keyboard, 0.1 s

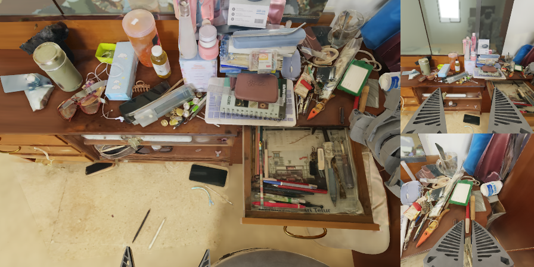R 393 610 298, 26 73 63, 93 -3 -36, 16. L -76 448 -28, 3 37 93, 100 -1 -3, 119. Camera 717, -5 92 38, 100 5 0

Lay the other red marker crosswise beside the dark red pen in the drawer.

R> d2 f4 w1
